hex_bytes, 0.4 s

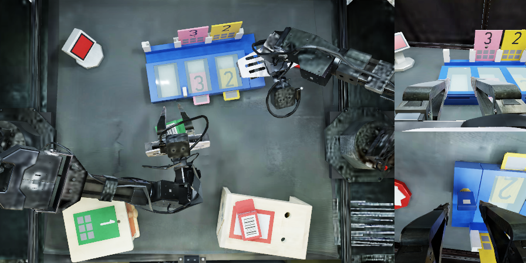R 181 770 200, 1 100 2, -97 2 -25, 39. L -47 748 88, -15 25 96, 99 1 15, 29. Camera 853, 2 100 5, 100 -2 0

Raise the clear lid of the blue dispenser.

9317475FD7FF8007F85E06E393C8C28008008008ED
